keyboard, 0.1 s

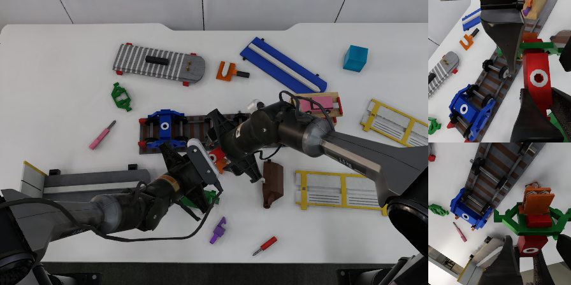R 10 710 267, -40 91 10, 56 32 -77, 58. L -30 725 247, 43 68 60, 55 33 -77, 26. Camera 845, -1 92 38, 100 1 0

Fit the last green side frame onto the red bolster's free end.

R> a1 f2 x1 L> x26
